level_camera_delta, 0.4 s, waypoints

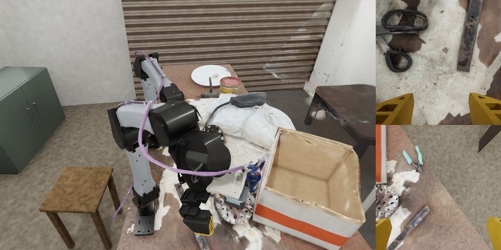R 68 467 306, 44 87 -22, -45 0 -89, 92. L -9 654 688, 23 90 -37, -85 0 -52, 51. Camera 798, 0 59 81, 100 0 0

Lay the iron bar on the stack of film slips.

R500500500500500500501 L501495500498500499501
